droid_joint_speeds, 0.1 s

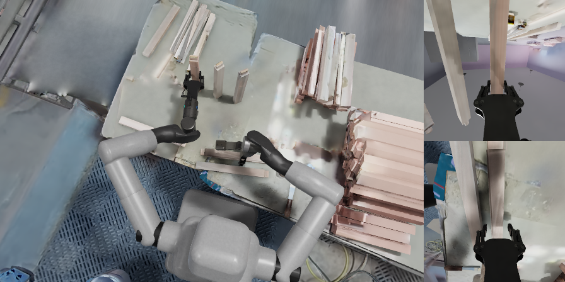R joints 91 20 -105 -90 32 55 55, 395 -21 40, -1 8 -100, 99 14 0, 61. L joints -103 42 130 -94 72 26 -53, 661 267 209, 97 18 -17, -18 98 0, 36. Camera 125 50 1447, 21 5 -98, 26 -97 0

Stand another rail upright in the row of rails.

[-0.12, -0.03, -0.02, 0.06, -0.03, -0.04, -0.09, 0.16, 0.08, 0.00, -0.05, 0.03, 0.05, 0.00, -0.01, 1.00]
